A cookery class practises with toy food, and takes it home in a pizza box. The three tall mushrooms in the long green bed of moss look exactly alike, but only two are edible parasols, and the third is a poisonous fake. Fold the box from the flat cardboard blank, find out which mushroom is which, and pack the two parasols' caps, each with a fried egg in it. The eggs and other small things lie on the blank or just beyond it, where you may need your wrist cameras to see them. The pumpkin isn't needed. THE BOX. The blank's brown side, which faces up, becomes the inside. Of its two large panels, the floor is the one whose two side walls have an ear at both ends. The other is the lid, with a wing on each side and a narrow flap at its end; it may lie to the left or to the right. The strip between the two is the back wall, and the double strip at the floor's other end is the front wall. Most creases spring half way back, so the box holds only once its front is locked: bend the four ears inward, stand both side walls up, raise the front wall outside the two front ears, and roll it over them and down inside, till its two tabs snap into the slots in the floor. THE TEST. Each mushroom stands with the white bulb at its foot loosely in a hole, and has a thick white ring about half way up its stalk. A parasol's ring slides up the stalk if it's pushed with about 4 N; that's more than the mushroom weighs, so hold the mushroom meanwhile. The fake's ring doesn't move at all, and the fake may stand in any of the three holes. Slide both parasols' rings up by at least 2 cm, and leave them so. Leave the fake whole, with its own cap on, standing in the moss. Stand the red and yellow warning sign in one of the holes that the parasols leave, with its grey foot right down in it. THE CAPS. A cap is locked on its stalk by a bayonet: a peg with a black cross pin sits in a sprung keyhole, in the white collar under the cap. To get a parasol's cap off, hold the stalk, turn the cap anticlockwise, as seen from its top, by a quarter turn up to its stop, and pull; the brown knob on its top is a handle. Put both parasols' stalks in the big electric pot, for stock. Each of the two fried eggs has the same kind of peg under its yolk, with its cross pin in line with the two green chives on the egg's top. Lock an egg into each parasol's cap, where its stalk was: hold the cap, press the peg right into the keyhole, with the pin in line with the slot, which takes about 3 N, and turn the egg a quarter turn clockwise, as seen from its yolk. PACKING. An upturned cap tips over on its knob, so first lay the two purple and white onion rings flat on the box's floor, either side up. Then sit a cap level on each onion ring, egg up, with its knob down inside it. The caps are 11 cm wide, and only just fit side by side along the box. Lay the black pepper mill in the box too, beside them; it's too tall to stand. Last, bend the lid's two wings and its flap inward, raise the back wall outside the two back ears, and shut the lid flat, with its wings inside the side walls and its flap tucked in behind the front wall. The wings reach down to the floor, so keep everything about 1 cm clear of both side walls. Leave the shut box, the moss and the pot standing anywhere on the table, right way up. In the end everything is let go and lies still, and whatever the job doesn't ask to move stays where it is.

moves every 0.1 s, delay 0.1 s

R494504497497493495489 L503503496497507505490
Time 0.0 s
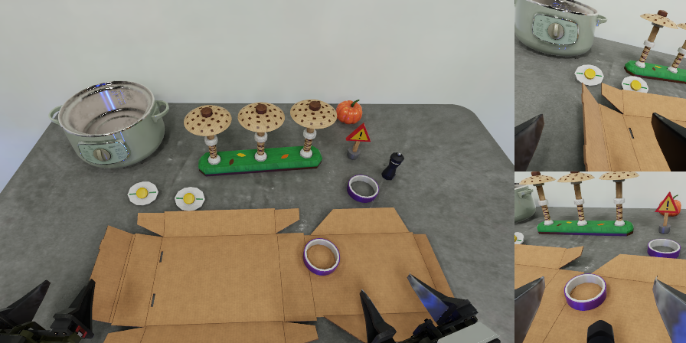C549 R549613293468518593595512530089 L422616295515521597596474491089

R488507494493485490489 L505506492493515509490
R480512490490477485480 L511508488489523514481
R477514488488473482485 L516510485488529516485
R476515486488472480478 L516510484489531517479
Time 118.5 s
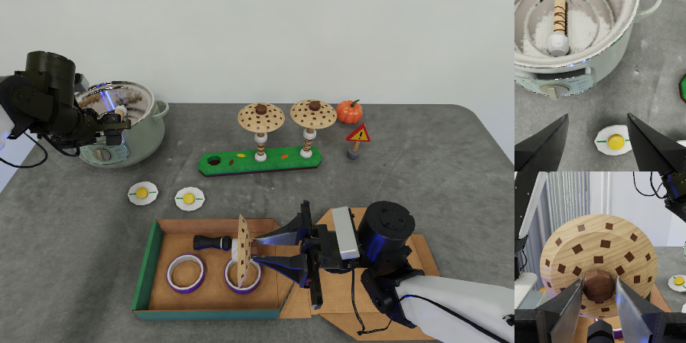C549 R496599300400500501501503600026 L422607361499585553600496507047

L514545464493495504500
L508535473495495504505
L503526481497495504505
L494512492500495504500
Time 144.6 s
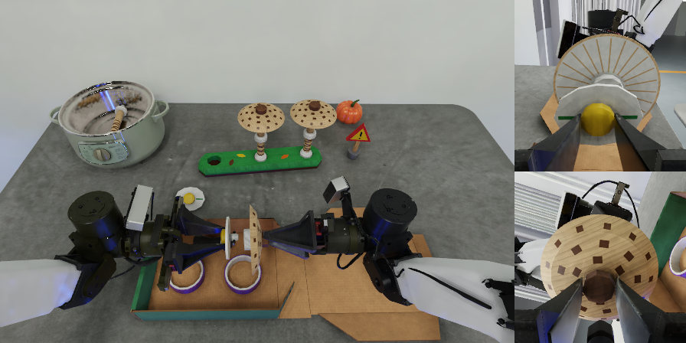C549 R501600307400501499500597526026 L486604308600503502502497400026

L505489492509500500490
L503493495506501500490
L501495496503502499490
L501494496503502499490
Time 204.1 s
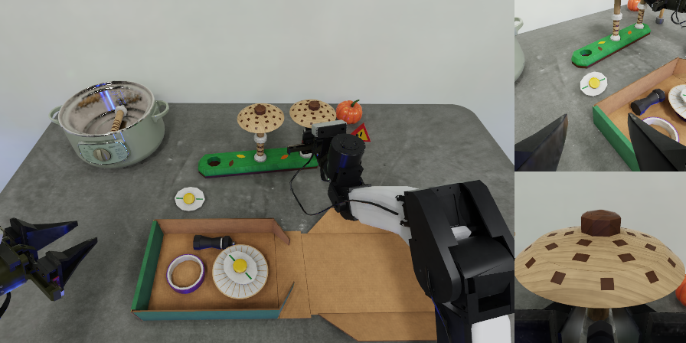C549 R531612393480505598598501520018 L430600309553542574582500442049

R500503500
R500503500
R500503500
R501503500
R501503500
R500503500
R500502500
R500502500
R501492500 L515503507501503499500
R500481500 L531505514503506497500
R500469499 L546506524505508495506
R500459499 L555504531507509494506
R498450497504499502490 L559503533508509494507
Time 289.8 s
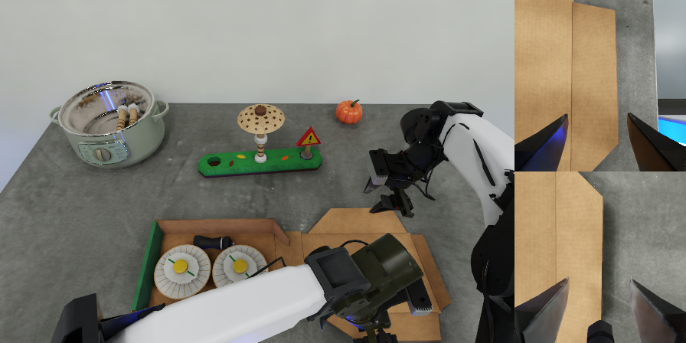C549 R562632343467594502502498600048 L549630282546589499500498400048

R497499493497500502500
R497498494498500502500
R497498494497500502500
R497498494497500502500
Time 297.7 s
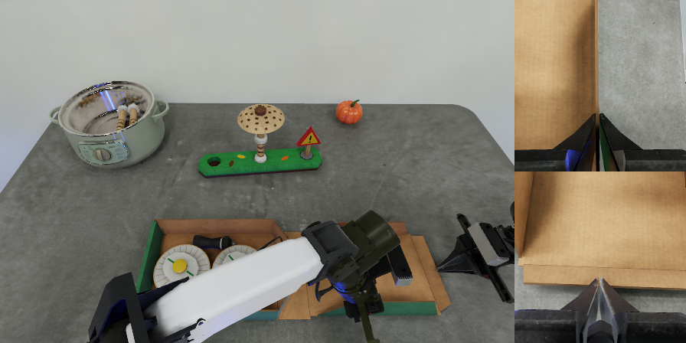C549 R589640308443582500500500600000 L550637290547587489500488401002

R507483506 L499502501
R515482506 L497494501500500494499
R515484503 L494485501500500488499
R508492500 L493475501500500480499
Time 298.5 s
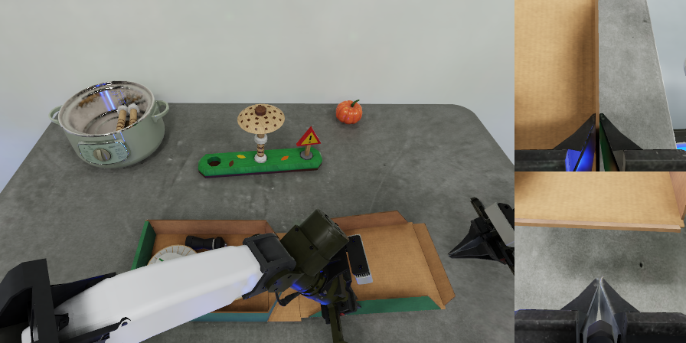C549 R593630311442581500501500600000 L542629289571569489496489401002

R469466509502508504500 L489462504500499468499
R456465513503510508500 L488465504500500469499
R453465513504511510500 L486467503500500471499
R453465510504511511500 L486469502501500473499
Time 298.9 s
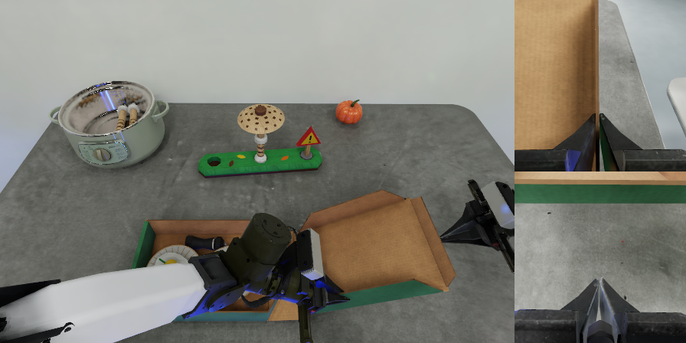C549 R579616314436577509510497599000 L534620289592538490493491401002

R452465508504511512500 L486471502501500474499
R452464503502510514500 L486475502501500475499
R453464501502508515500 L486476502501500476499
R454463496501507515500 L487479501501500479499
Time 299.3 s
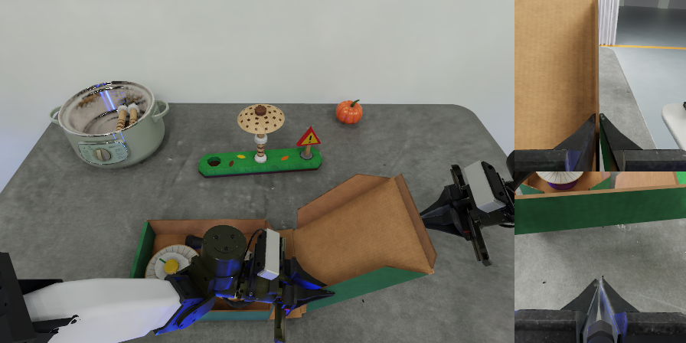C549 R562604315428567517520496598000 L529616290598515491492493401002

R455463493500505516500 L488481500501501481499
R464469492500504514500 L493484499501501487499
R473476493500503511500 L497486498501501492499
R486486497500502506500 L500488497501501496499
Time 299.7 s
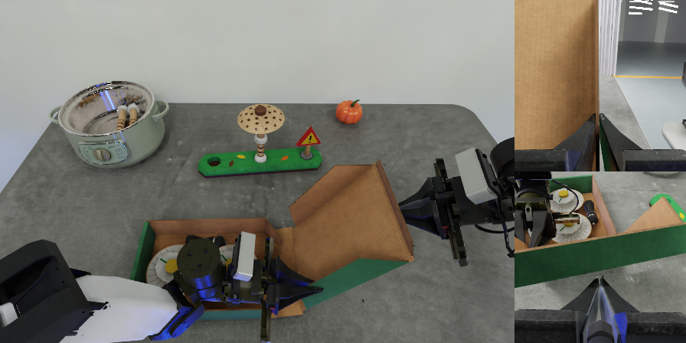C549 R546592311418553521526501597000 L525613291600498492492495400002

R493492501501501504500 L501490497501502497499
R495494501501500504500 L502492497501502498499
R495493501502500503500 L502492497
R495493501502500503500 L502492497
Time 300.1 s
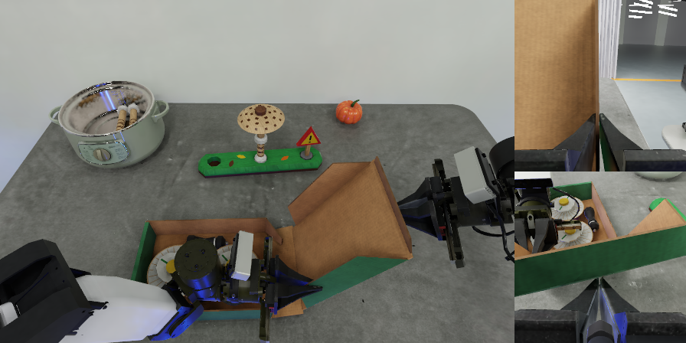C549 R546591310418553522527502596000 L524613291600497492492495400002

R495493501502499503500 L502492497
R495493501502499503500 L502492497
R495494501502499503500 L502493497
R495494501501499503500 L502493497
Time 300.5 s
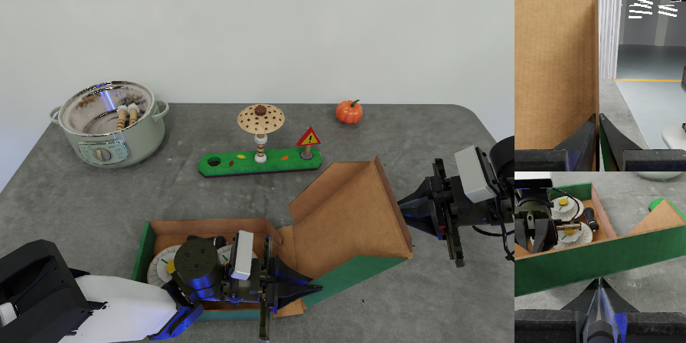C549 R546591311418553522527502596000 L524612291600497492492495400002

R495494501501499503500 L501494497
R496495501502500503500 L501494497
R496495500502500503500 L501494497
R496494501502499503500 L501494497
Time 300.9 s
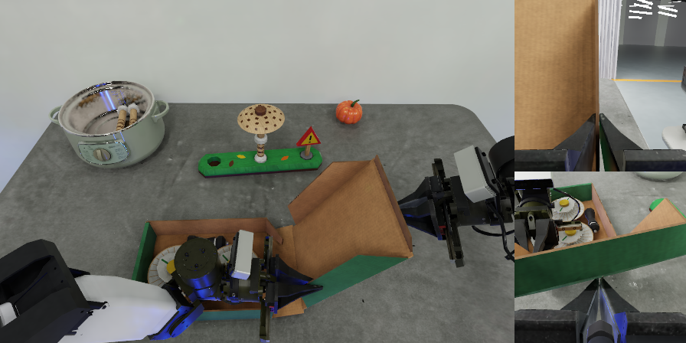C549 R545591310418552521527503596000 L525612291600497492492495400002

R496494501502499503500 L501494497
R496494501502500503500 L501495497
R496494501502500503500 L501495497
R497494502502500502500 L501495497
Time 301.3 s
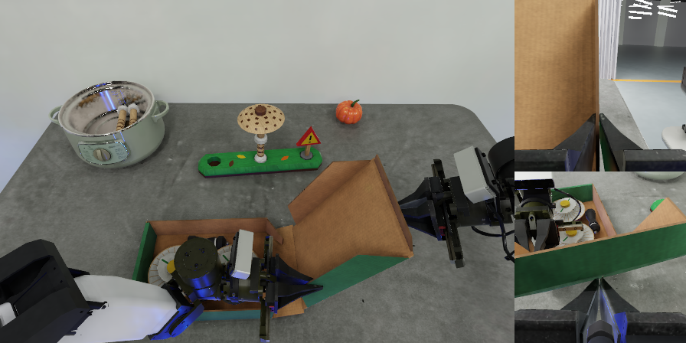C549 R545591310417552521527503596000 L525612291600497492492494400002

R497494502502500502500 L501496497
R497494502502500502500 L501496497
R497495502502500502500 L501496497
R497495502502500502500 L501496497
R497495501502500502500 L501496497
R497495502502500502500 L501497497
R497495502502500502500 L501497497
R497495502502500502500 L501497497
R497495502502499502500 L501497497
R497495502502499502500 L500498497
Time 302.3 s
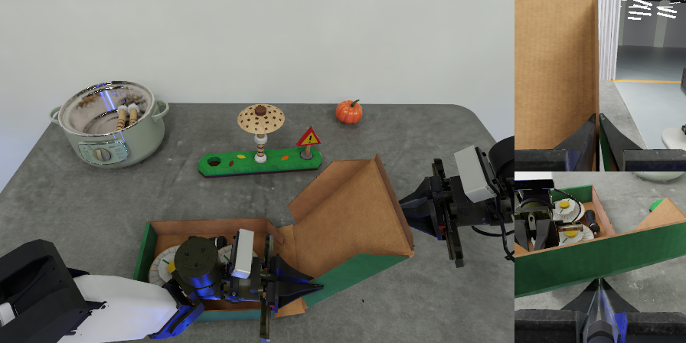C549 R545591310417552521527503596000 L525611291600496492492494401002

R497495501502500502500 L500498497
R497496501502500502500 L500498497
R497496502503500502500 L500498497
R497495502502500502500 L500498497
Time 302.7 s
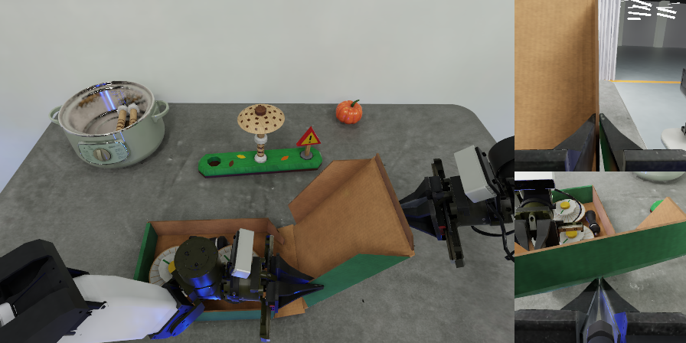C549 R545591310417552521526503596000 L525611291600496492492494401002

R498495502 L500498497
R498495502 L500499498
R498496502
R498496502
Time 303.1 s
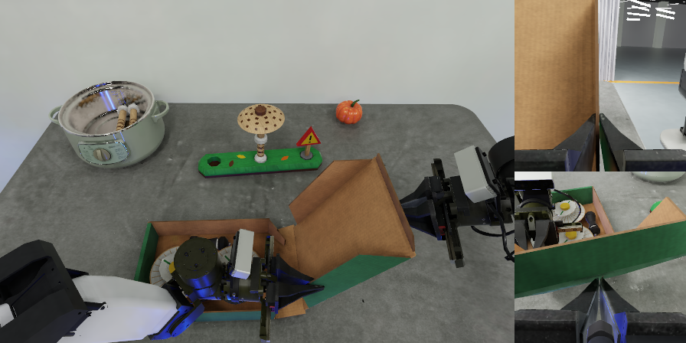C549 R545591310417552521526503596000 L525611291600496491491494401002

R511498503502500501500
R525500505502499500500
R538515509502498493500
R543527511502496487500 L499500503
R549536510502494483500 L506502503501499506499
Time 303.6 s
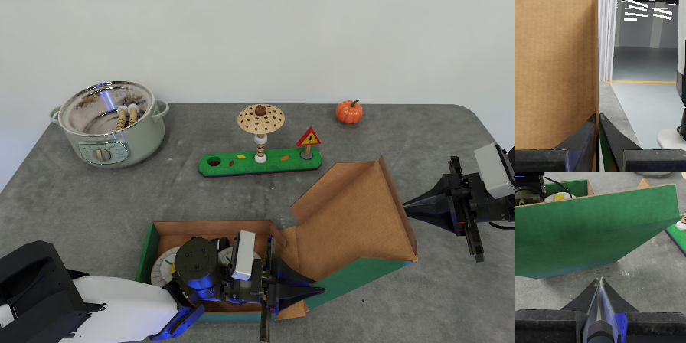C549 R557595314420556521526501597000 L525611290599496490490494401002

R553538507501493482500 L512504502501499512499
R554538502500492483500 L516507502501499517499
R554538499499491484500 L518509502501499519499
R554538493497489486500 L518512503501498521499
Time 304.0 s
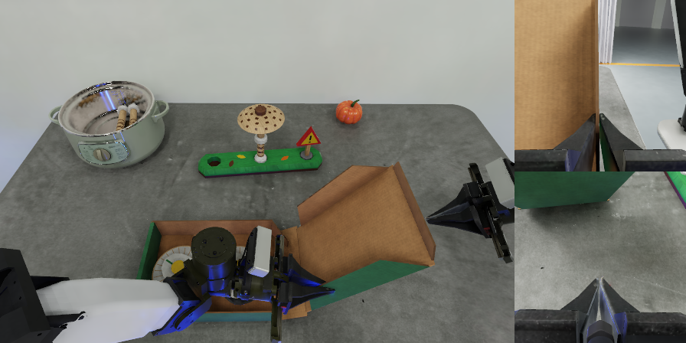C549 R578609316432572514517497598000 L531612290599513489490492401002

R553537490496488487500 L519515502501498523499
R546536486496489490500 L519519502501499525499
R538534485497490492500 L518522501500499526499
R522535487498493495500 L517527500500500527499
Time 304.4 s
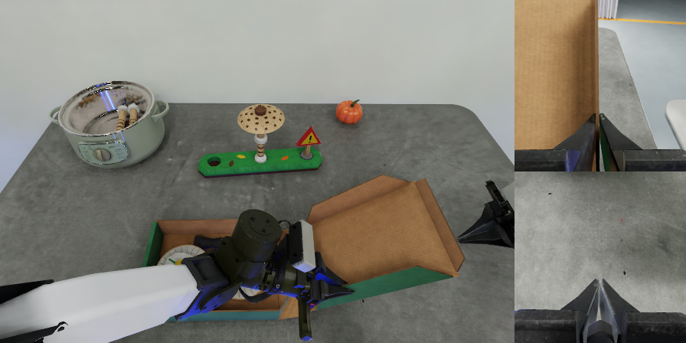C549 R596623311440580503505500600000 L539616290591540490493491401002

R509536490499496497500 L516529500500500528499
R502534494500498498500 L514532500500500528499
R501531496 L511533499500500528499
R502519499 L508534499500500528499
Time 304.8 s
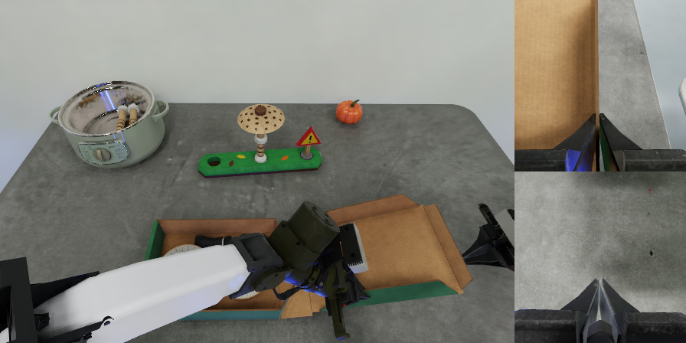C549 R596635308441581499501502600000 L547626291573567490497489401002

R503508501 L506535499500500528499
R502502501 L502531498500500525499
R502502500 L499527498500500521499
R502501500 L495517498499500513499
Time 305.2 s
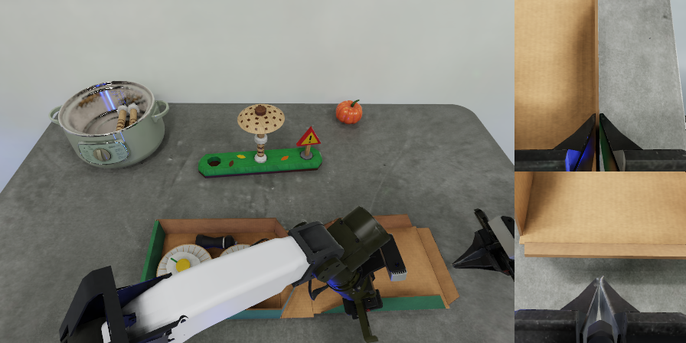C549 R597637308442581500501501600000 L551634291554584490500489401002

R502501500 L493510498499500507499
R501501500 L493506499499500505499
L493505500499500504499
R501501500 L493506500499499504499
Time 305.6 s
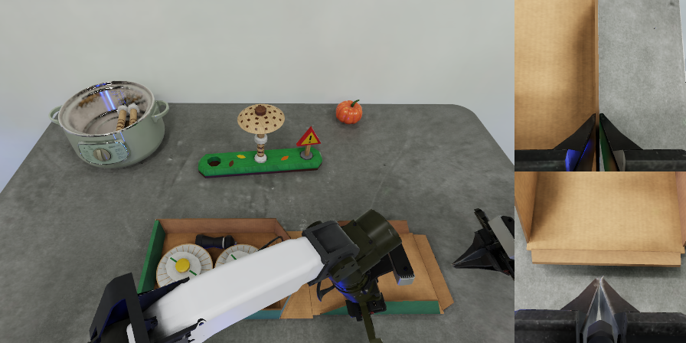C549 R597637308442581500501501600000 L551636290549587490500488401002

R501502499 L494506500500499503499
R501502500 L493505500500500503499
R502501500 L494505500499500504499
L494504500499499504499
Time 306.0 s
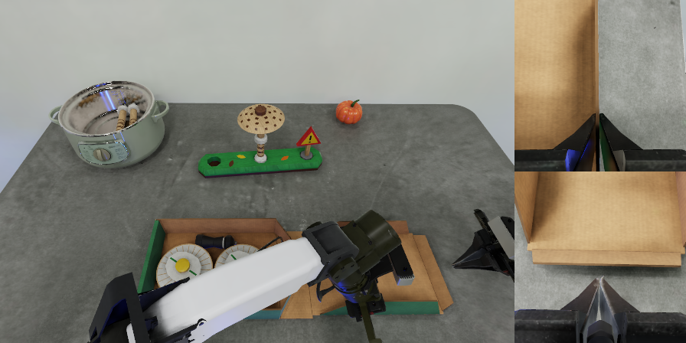C549 R597637308442582500501501600000 L551636290548587490500488401002

L494505500500499503499
L494505500500499503499
L494504500500499503499
L494504500499499503499
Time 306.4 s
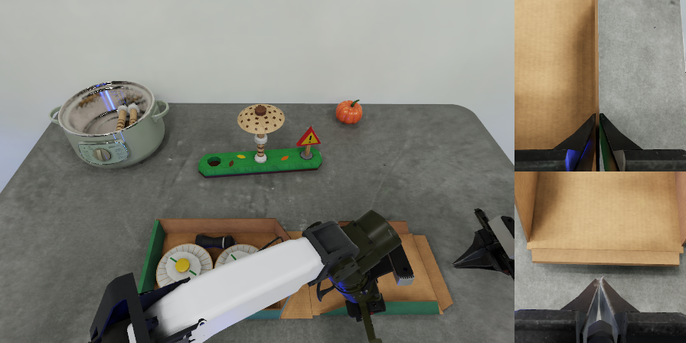C549 R597637308442582500501501600000 L551637290549587490500488401002

L494504500499499503499
R497509499 L494504500499499503499
R493517499 L494504500499499503499
R490518500 L494504500499499503499
R489515502 L494504500499499503499
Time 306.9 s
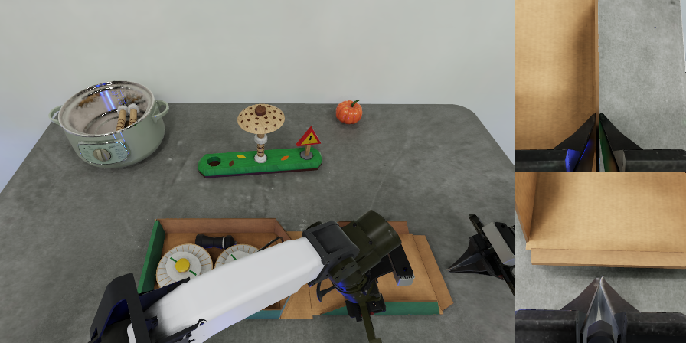C549 R595642307442582499500502600000 L551637290549587490500489401002

R487505502 L494504500499499503499
R486495503 L494504500499500503499
R485490504 L495503501
R483489504 L497503500
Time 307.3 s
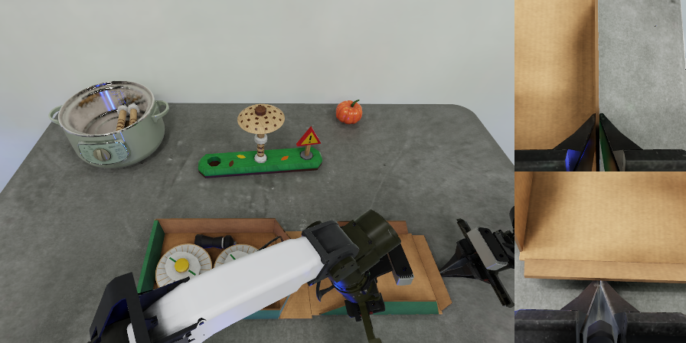C549 R591643307444583499500502600000 L550637291548587490500488401002

R492483505 L498503500
R503478508501501503500 L498503500
R509476507501501503500 L499503499
R512480505 L499503499
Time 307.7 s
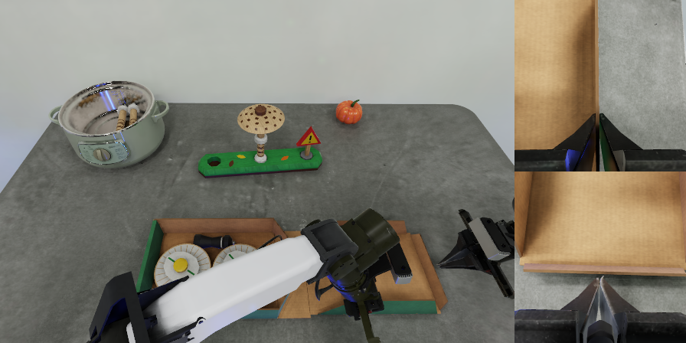C549 R593637310444583501501500600000 L550637291548587489500488401002

R506488501 L499503500
R500495499 L499503500
R497499498 L499503499
R498499500 L499503499
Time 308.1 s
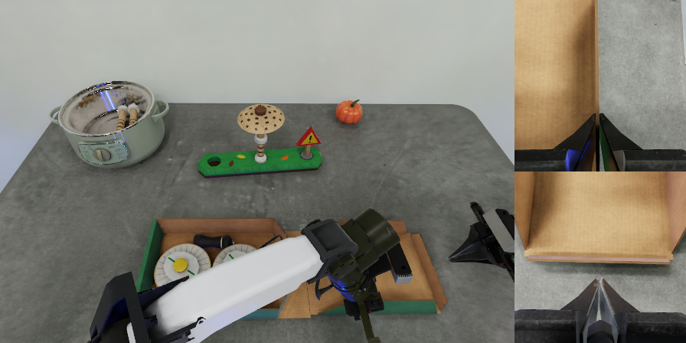C549 R594634310443582500501500600000 L550637291548587489500488401002

L498504499
L498504499
R498499500 L498503499
R498499500 L498504499
